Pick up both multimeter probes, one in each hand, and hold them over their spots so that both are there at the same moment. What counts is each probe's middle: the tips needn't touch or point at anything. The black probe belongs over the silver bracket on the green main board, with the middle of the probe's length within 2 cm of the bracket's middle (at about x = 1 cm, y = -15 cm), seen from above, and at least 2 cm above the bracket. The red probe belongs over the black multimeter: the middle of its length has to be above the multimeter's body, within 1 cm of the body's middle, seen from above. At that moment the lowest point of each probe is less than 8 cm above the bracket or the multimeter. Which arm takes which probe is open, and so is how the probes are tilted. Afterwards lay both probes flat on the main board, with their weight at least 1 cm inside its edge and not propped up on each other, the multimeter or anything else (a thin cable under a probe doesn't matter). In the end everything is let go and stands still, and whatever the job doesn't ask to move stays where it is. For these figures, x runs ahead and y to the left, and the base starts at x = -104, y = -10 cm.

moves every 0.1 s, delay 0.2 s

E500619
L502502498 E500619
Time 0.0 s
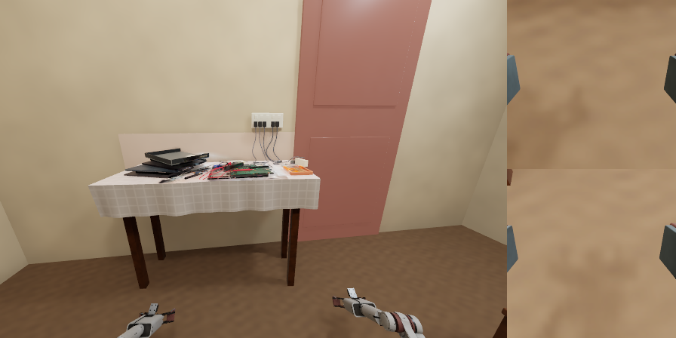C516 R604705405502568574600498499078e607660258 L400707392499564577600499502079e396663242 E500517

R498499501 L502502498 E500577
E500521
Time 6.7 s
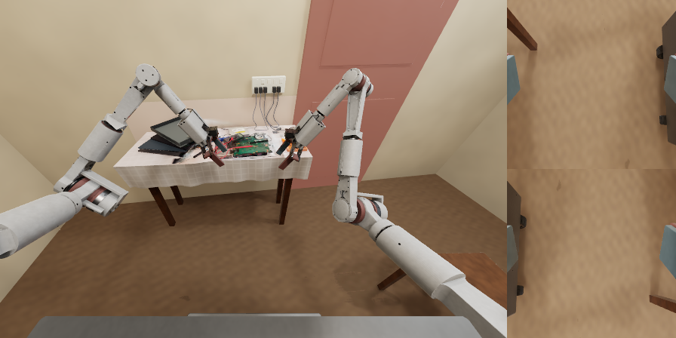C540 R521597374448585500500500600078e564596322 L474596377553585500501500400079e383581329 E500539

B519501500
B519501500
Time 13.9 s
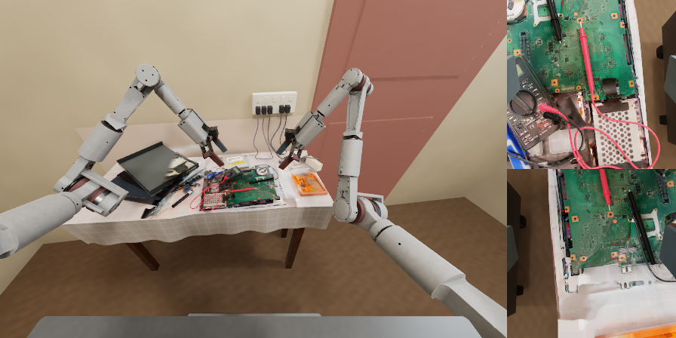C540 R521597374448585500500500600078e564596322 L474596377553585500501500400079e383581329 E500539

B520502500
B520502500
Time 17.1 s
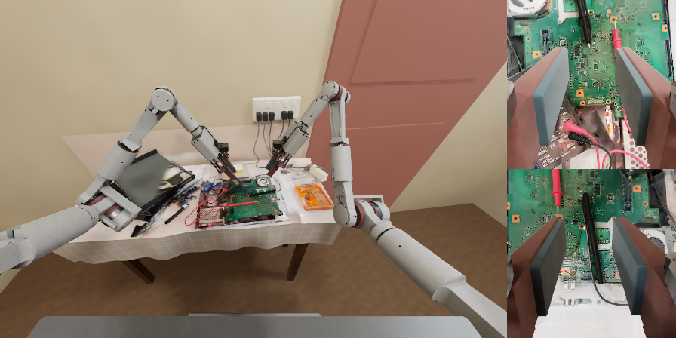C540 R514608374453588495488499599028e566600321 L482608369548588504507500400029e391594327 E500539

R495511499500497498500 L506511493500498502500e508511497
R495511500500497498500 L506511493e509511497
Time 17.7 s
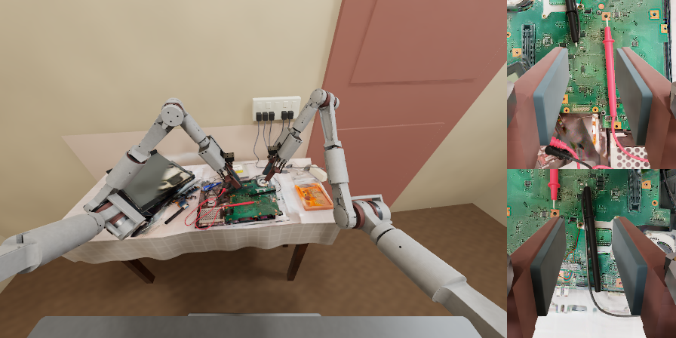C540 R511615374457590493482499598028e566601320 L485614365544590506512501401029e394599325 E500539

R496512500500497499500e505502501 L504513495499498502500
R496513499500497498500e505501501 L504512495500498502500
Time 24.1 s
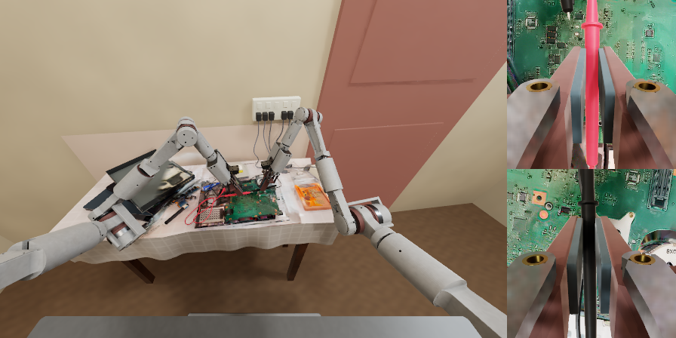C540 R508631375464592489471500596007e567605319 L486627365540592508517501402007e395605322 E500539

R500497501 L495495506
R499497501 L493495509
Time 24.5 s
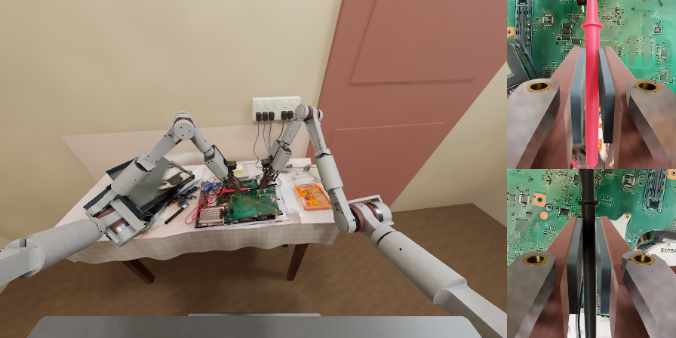C540 R508629375464593489471500596007e567604319 L484624368540592508517501401007e394602323 E500539

R500496501 L491495511
R500497501 L492494511
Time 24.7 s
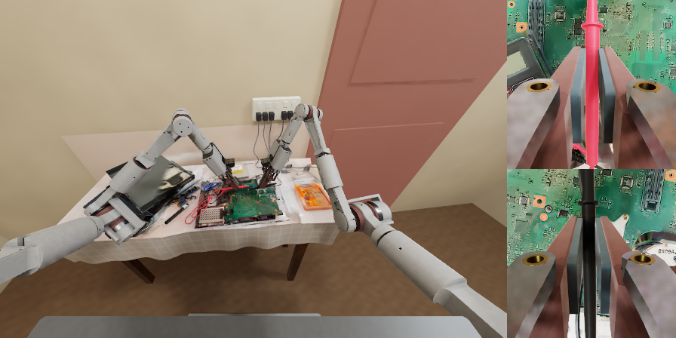C540 R508628376464593489471500596007e566603319 L483623370539592508517501402007e393601324 E500539

R499497501 L492495510
R499498501 L495496507
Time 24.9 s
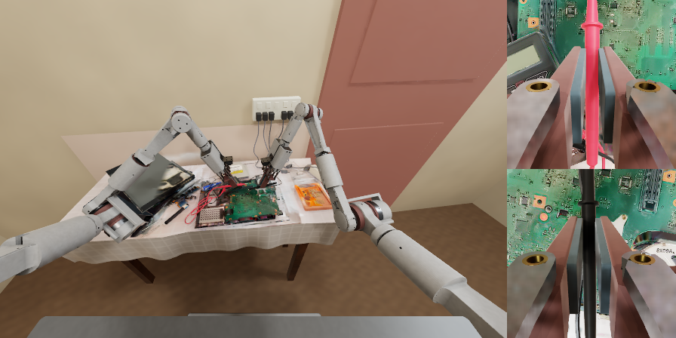C540 R508628376464593489471500596007e566603320 L480622373539592508517501402007e392600324 E500539

R500498501 L495498506
L494498507
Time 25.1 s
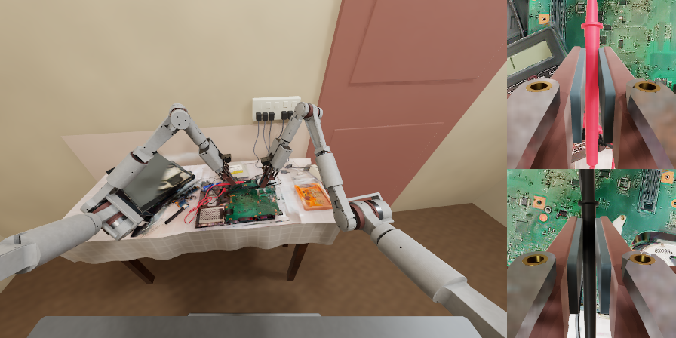C540 R508627376464593489471500596007e566602320 L479622374539592508517501402007e392599325 E500539

R500499501 L494498507
L495499506
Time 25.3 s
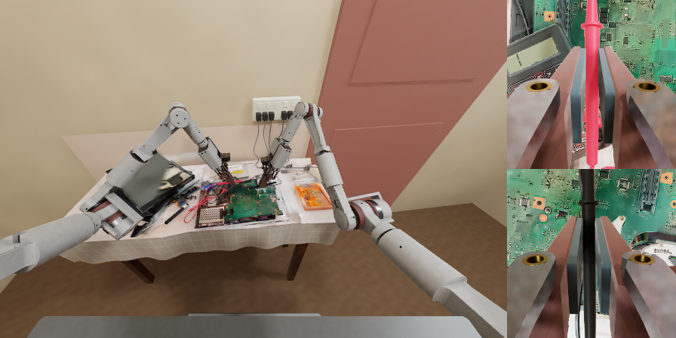C540 R508627376464593489471500596007e566602320 L478621376539592508517501402007e391598325 E500539

L496499506
R499499501 L496499505
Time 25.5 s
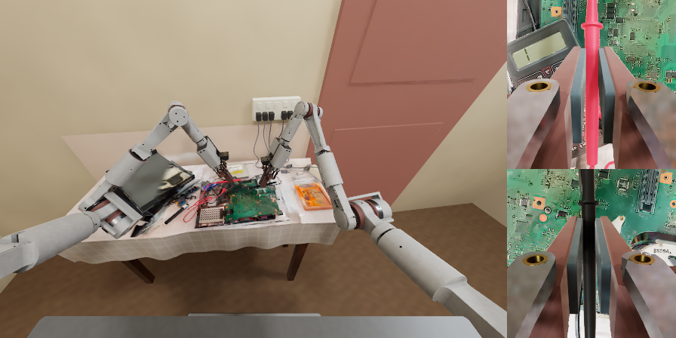C540 R508627376464593489471500596007e566602320 L476621377539592508517501402007e391598325 E500539

L496499505
L497499504
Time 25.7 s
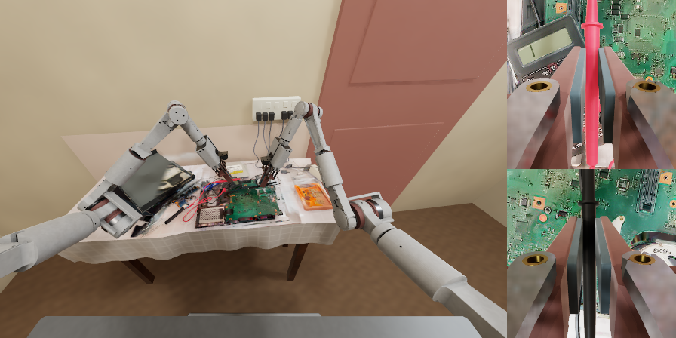C540 R508627376464593489471500596007e566602320 L475621378539592508517501402007e391597325 E500539

L497499504e504502500
L497499504e504503499
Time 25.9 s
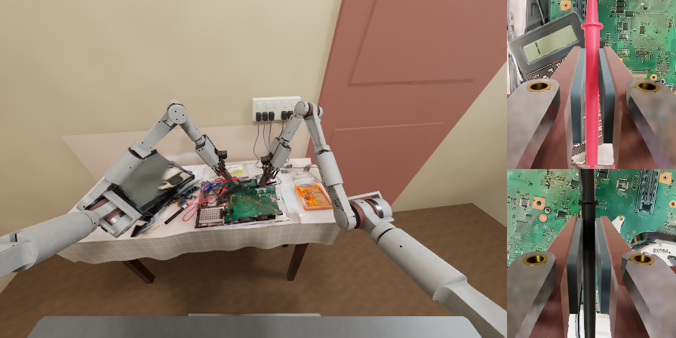C540 R508627376464593489471500596007e566602320 L475621379539592508517501402007e390597325 E500539

L498499503
L498499503
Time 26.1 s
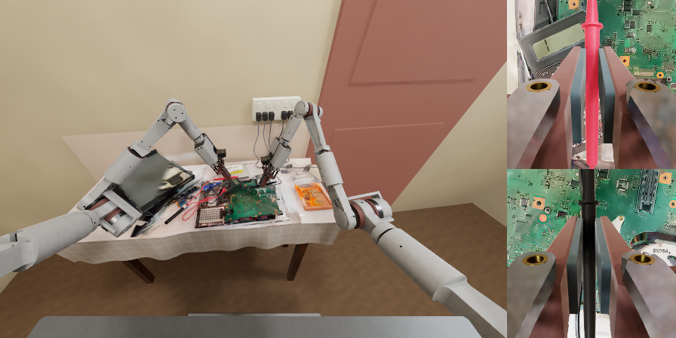C540 R508627376464593489471500596007e566602320 L474620380539592508518501402007e390597325 E500539

R500499501 L498499503
L497499503
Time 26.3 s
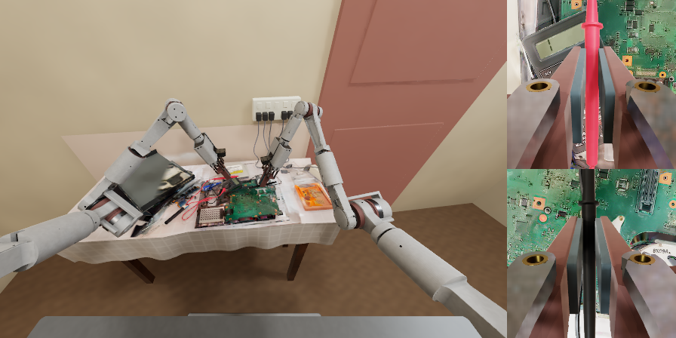C540 R508627376464593489471500596007e566601320 L473620381539592508518501402007e391597325 E500539

L497499503
L497499504
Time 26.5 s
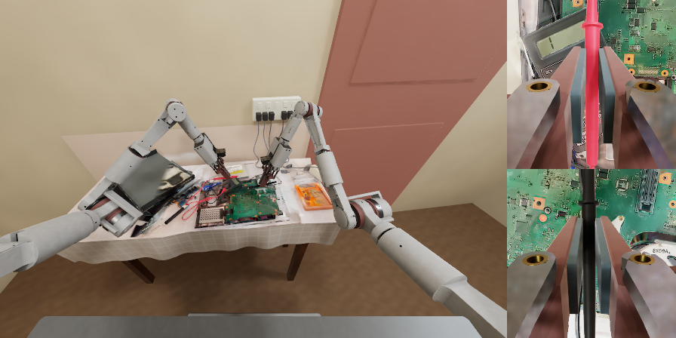C540 R508627376464593489471500596007e566601320 L473621382539592508518501402007e391597325 E500539

L497499504
R500499501 L498499503
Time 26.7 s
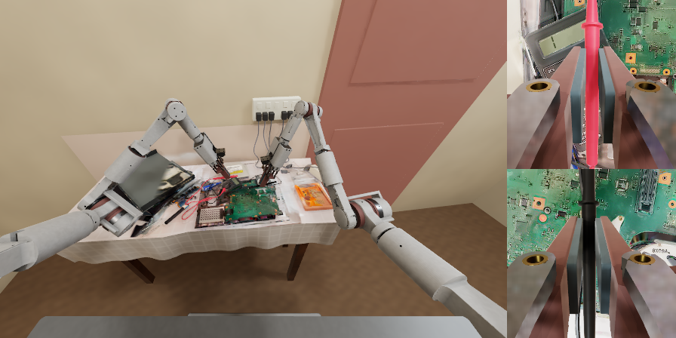C540 R508627376464593489471500596007e566601320 L473621382539592508517501402007e391597325 E500539

L499499502
hold
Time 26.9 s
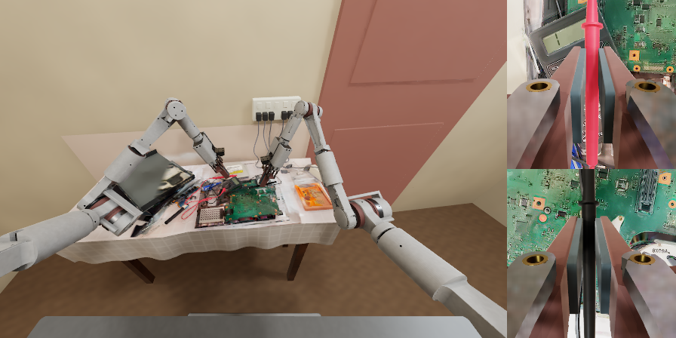C540 R508627376464593489471500596007e566601320 L472621383539592508517501402007e391596326 E500539

hold
hold
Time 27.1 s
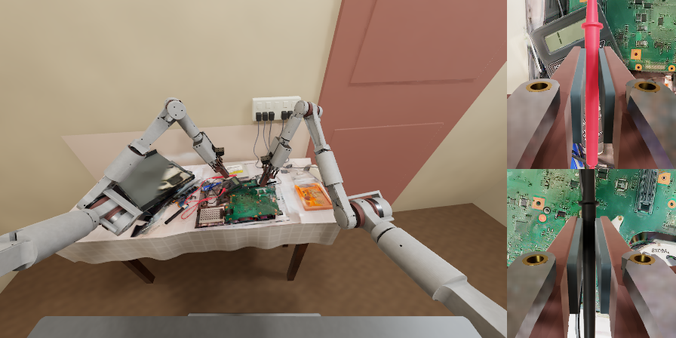C540 R508626376464593489471501596007e566601321 L472621383539592508517501402007e391596326 E500539

hold
L503500495
R500500499 L507500490
L509500489
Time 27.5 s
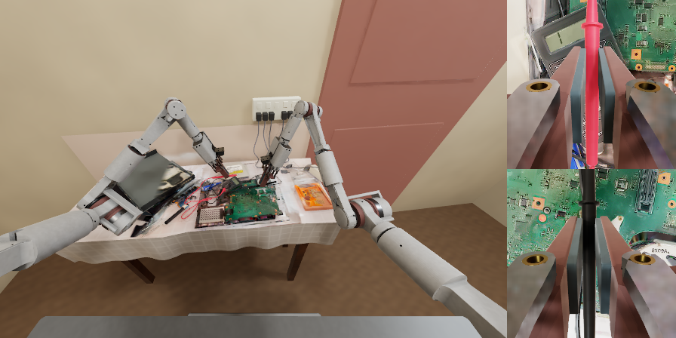C540 R508626376464593489471501596007e566601321 L472620383539592508518501402007e391596326 E500539

L507501491
R500500499 L508502490
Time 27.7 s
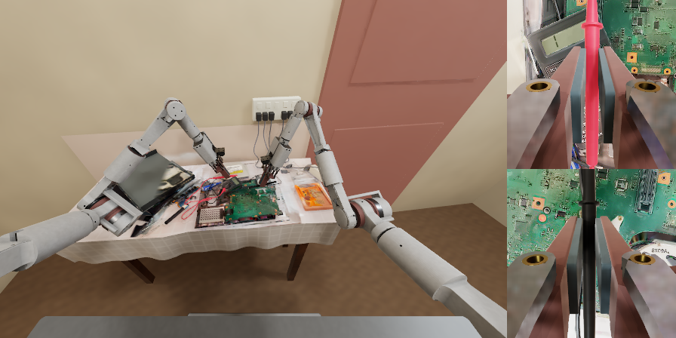C540 R508626376464593489471501596007e566601321 L473620382539592508518501402007e391597326 E500539

R500501499 L508502489
R500502499 L509502488
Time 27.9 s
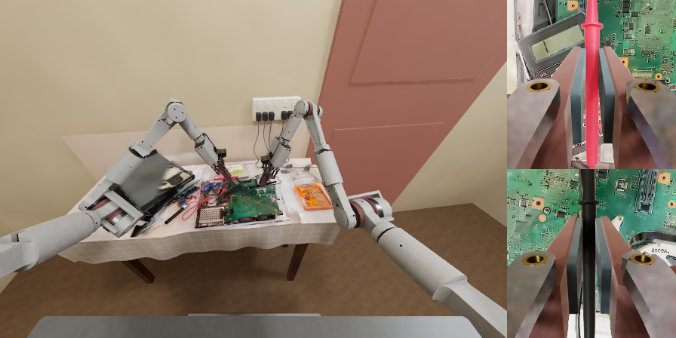C540 R508626376464593489471500596007e566601321 L475620380539592508518501402007e391597325 E500539

R501502499 L509502489
L509503489
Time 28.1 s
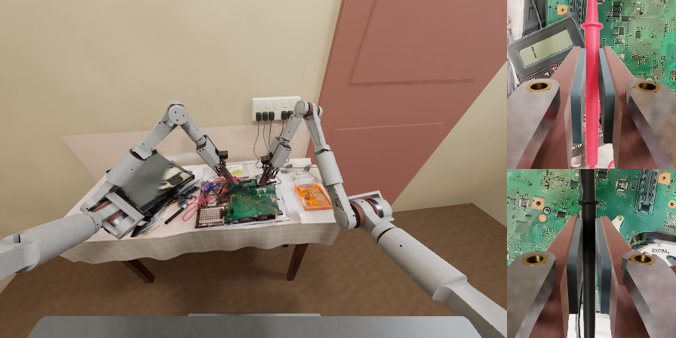C540 R508627376464593489471500596007e566601320 L476621377539592508518501402007e392599325 E500539

R500502499 L509503489
R500502499 L509503488
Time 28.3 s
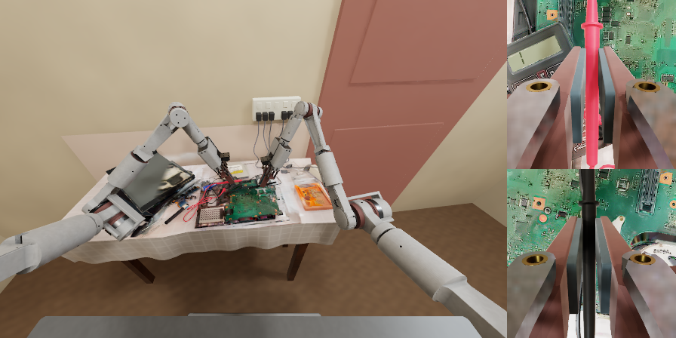C540 R508627376464592489471500596007e566602320 L478621376539592508518501402007e393599325 E500539

L506502492
R500502499 L505504493
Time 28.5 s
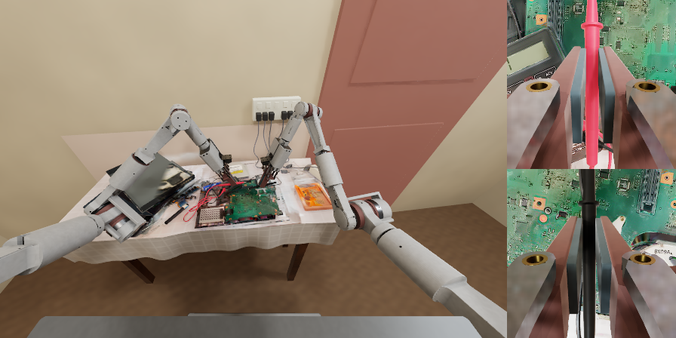C540 R508627376464592489471501596007e566602320 L480622373539592508518501402007e394601324 E500539

R500504499 L506506491
R500505499 L507507490
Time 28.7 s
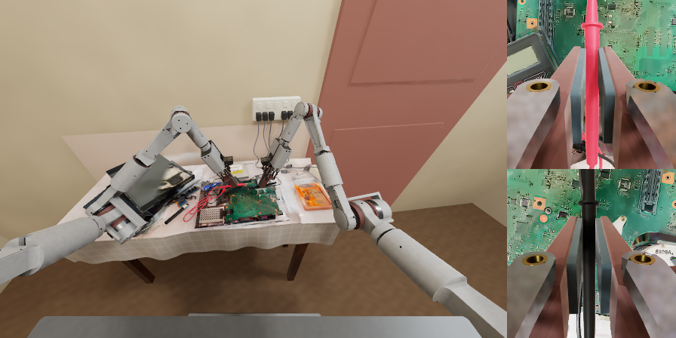C540 R508628376464592489471501596007e566602320 L481623371539592508518501402007e394602324 E500539

R501505499 L508507490
R501505499 L508507490
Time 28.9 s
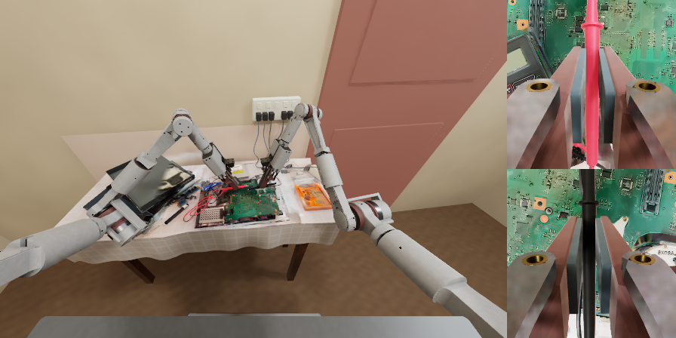C540 R508628376463592488471501596007e566603320 L482624369539592508518501402007e395603323 E500539

R500504499 L507507490
R500504499 L507507491
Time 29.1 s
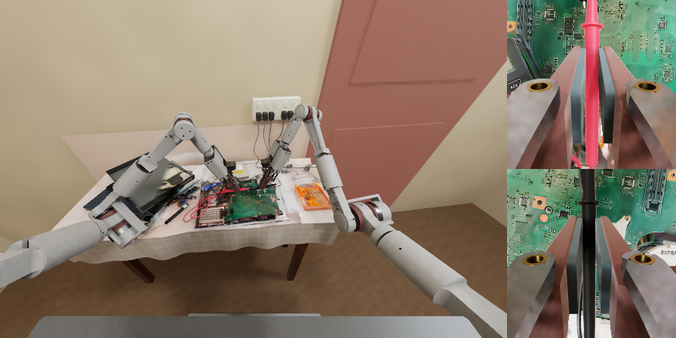C540 R508629375463592488472501596007e566604319 L484626367539592508518501402007e395604323 E500539

R500503499 L506505493e506508496
R500504500 L503506495
